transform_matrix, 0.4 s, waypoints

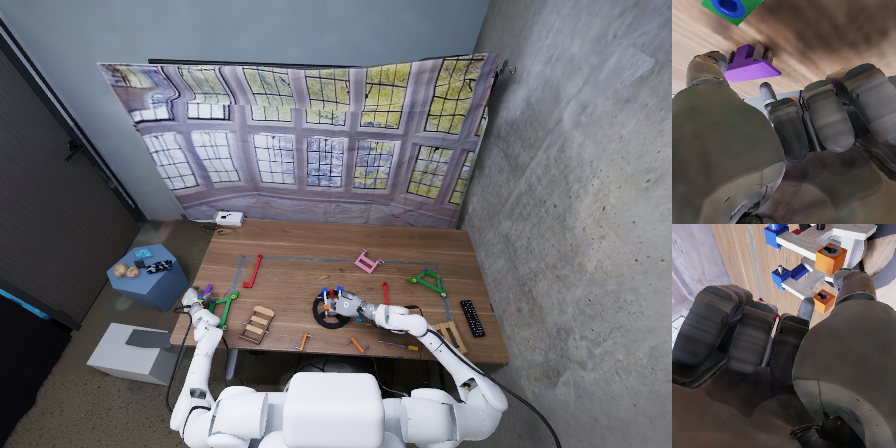R 428 -22 156, 51 7 -86, -42 -85 -32, 30, tips -53 -149 232, -50 -185 232, -23 -147 130, -4 -151 127, 16 -156 123. L 547 622 27, 50 -9 -86, 18 98 0, 43, tips -72 140 224, -71 192 224, -30 149 127, -9 149 125, 11 154 120. Camera -87 5 1293, 65 0 -76, 2 -100 1
right matrix: 0.753 -0.418 0.508 0.428 -0.520 -0.851 0.071 -0.022 0.403 -0.317 -0.859 0.156; gripper: 0.030; thumb: -0.053 -0.149 0.232; index: -0.050 -0.185 0.232; middle: -0.023 -0.147 0.130; ring: -0.004 -0.151 0.127; little: 0.016 -0.156 0.123
left matrix: -0.849 0.176 0.498 0.547 0.152 0.984 -0.088 0.622 -0.505 0.002 -0.863 0.027; gripper: 0.043; thumb: -0.072 0.140 0.224; index: -0.071 0.192 0.224; middle: -0.030 0.149 0.127; ring: -0.009 0.149 0.125; little: 0.011 0.154 0.120

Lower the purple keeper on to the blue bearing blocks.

right matrix: 0.753 -0.417 0.509 0.428 -0.519 -0.852 0.071 -0.022 0.404 -0.318 -0.858 0.156; gripper: 0.031
left matrix: -0.848 0.176 0.500 0.553 0.153 0.984 -0.087 0.621 -0.507 0.003 -0.862 0.018; gripper: 0.045; index: -0.070 0.192 0.224
